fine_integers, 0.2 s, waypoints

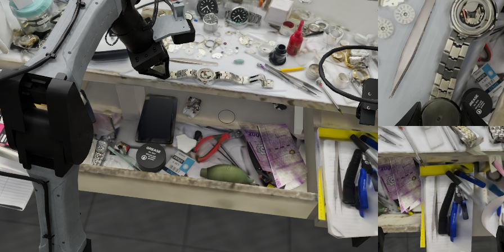R 277 -276 299, 45 2 -89, -1 -100 -2, 98. L 409 129 209, 16 -37 -91, -90 -43 1, 35. Camera -121 0 779, 56 7 -82, 14 -99 1
27727,-27592,29908,-30358,265,-7239,9820,40879,12860,20854,24250,-15226,5039,3510

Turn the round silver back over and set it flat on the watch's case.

27719,-27589,29907,-30359,265,-7235,9820,41078,12741,20927,24148,-15322,5131,2974
